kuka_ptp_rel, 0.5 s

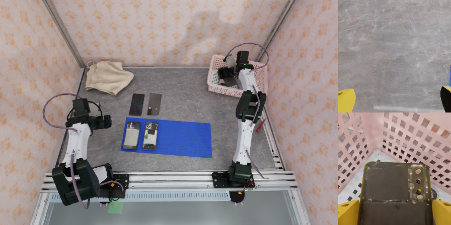R joints -9 148 136 -39 -14 -23, 645 -359 68, 64 16 -75, 31 -95 6, 74. L joints 20 65 45 -41 6 10, 270 365 110, 49 4 -87, 8 -100 0, 86. Camera -166 27 945, 50 -2 -86, -1 -100 2

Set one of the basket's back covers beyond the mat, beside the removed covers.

R: PTP_REL {A1 1.42, A2 -5.62, A3 0.56, A4 -5.64, A5 2.21, A6 3.64}
R: GRIP(55.7)
L: GRIP(85.0)
